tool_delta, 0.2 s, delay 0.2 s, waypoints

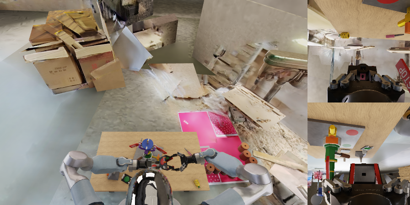R 151 1140 436, -93 36 -6, 5 -3 -100, 96. L 86 1160 430, 99 16 5, -5 3 100, 28. Camera 1676, 2 74 68, 100 -2 0

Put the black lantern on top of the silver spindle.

R500501517500500500501 L500500500500501500481
